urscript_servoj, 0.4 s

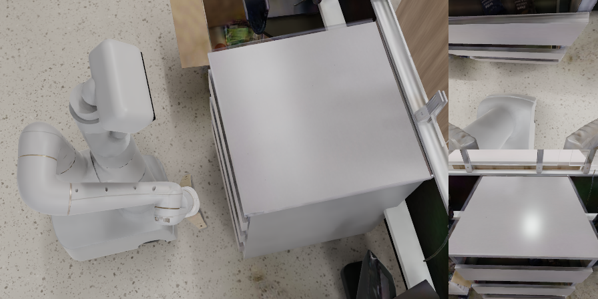R joints -84 3 71 109 16 53 -22, 238 -219 -43, 37 20 -91, 6 -98 -19, 168. Camera 216 -677 1769, 8 32 -94, 97 -23 0
servoj([-1.4632, 0.0484, 1.2464, 1.9003, 0.2858, 0.9170, -0.3854])
rq_move(2)

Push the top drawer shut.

halt
